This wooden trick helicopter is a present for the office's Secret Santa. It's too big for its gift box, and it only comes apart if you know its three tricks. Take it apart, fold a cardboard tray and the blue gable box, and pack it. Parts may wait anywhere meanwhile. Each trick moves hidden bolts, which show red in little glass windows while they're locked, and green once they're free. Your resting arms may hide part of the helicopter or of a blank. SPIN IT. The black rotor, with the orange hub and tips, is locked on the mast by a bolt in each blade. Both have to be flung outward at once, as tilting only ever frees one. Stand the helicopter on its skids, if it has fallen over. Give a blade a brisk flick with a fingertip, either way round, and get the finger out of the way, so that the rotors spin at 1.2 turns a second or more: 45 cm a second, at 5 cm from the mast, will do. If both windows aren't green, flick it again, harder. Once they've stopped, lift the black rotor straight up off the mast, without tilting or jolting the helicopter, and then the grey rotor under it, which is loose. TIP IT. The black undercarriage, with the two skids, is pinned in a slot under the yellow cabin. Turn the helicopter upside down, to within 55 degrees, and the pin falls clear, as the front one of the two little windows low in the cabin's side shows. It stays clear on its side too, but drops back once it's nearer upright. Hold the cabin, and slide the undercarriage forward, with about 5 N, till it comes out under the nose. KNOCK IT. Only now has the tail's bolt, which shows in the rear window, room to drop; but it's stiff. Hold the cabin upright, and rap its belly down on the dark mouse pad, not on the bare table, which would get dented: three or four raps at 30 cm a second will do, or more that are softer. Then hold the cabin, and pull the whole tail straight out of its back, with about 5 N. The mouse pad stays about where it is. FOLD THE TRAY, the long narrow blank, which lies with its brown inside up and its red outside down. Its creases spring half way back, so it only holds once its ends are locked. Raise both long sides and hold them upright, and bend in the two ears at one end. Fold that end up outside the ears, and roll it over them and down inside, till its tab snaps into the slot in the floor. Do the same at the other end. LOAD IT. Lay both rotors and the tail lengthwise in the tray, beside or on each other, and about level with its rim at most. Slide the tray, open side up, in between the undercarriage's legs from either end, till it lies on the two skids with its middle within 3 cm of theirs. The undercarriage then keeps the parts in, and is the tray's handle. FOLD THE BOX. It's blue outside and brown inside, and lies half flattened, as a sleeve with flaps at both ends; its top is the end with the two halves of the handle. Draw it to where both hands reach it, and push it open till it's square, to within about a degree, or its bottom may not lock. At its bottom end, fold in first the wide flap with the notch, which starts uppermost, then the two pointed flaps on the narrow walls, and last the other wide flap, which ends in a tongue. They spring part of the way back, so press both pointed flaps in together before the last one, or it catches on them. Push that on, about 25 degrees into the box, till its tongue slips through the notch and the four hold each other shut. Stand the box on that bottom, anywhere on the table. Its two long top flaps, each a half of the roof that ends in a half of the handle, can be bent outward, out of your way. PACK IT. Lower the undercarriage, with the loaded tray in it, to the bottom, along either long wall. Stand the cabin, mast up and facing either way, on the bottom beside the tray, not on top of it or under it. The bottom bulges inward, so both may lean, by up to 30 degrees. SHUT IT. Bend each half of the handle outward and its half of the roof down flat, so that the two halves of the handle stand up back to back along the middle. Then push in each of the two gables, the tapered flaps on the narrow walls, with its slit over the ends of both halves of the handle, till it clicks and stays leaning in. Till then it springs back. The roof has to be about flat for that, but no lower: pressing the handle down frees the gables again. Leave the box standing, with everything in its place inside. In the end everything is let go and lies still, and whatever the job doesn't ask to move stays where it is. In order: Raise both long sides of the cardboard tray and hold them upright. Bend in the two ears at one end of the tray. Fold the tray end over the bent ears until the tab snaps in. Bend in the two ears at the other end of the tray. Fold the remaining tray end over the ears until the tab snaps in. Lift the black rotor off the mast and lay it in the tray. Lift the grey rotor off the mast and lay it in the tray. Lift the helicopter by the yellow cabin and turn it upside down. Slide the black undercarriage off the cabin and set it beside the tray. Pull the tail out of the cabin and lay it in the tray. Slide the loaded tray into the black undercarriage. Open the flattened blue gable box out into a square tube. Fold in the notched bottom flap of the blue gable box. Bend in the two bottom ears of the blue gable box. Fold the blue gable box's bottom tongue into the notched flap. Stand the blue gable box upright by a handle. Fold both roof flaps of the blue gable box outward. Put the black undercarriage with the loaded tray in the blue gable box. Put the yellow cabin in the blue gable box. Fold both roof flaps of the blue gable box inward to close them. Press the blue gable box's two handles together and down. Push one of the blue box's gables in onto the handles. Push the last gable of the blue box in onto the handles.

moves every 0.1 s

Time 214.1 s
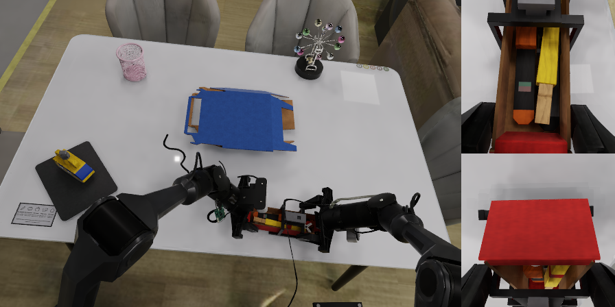C559 R561695317442580514479502402069 L533698321560579491484501401054

L512502498
L512502498
L509502499
L505502499
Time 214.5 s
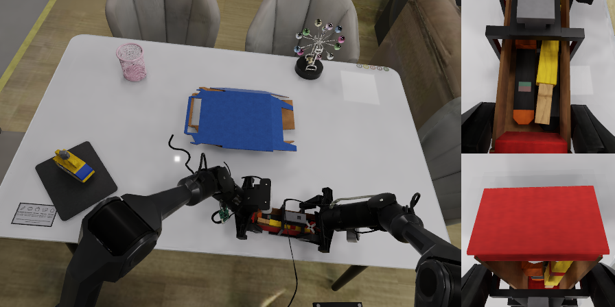C559 R561695317442580514479502402069 L535698320561579491484501401054

L503502499
L503502499
L503502499
L503502499
L503502499
L503502499
L502502500
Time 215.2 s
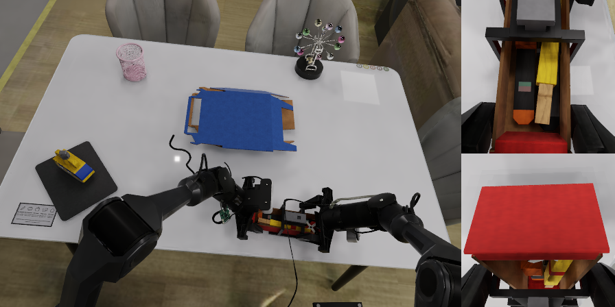C559 R561695317442580514479502402069 L535698320561579491484501401054

L502502500
L502502499
L501502500
R499500500500500500504 L501502500501500500521
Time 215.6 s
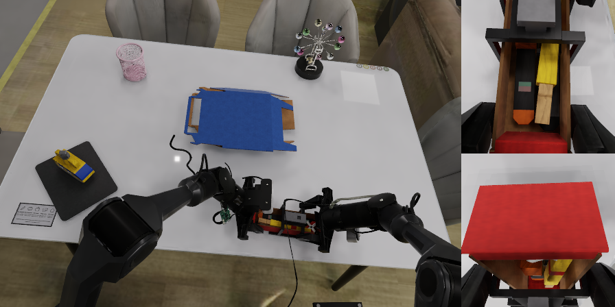C559 R561695317442580514479502402069 L536698320561579492485501401058

L501502500501500500521
L501501500501500500512
L500497502
L499496503
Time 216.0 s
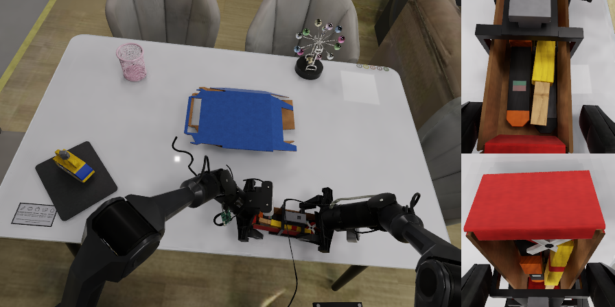C559 R561695317442580514479502402069 L536700319560580491484500401074

L499496503
L499496503
L499496503
L499496503
L495476503
L491455502
L484442509500494502500
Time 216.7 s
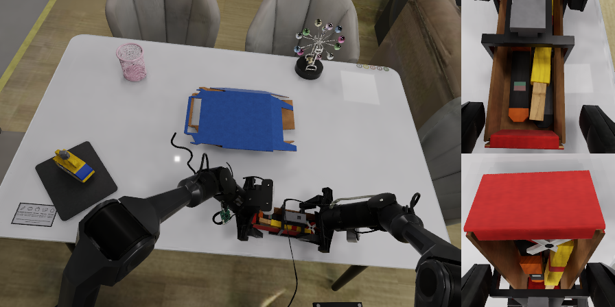C559 R561695317442580514479502402069 L535696319560580491484501401074

L479438516498489504500
L467445535497474509500
L457453549495462513500
R501492500500501500500 L450459559496453513500
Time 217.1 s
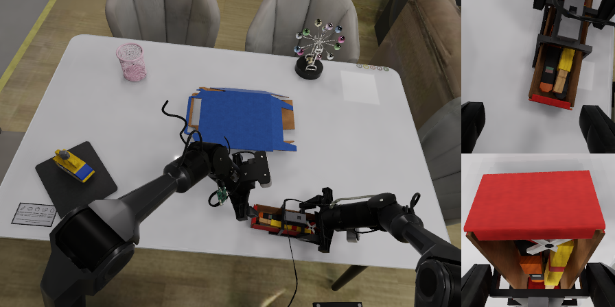C559 R561695317442580514479502402069 L526677329551586502510497401074

R503484500 L447462564499449511500
R517485503500507500500 L445467566503448507500
R528486505501511501500 L445471567506448504500
R536487508502514502500 L444479567510449500500
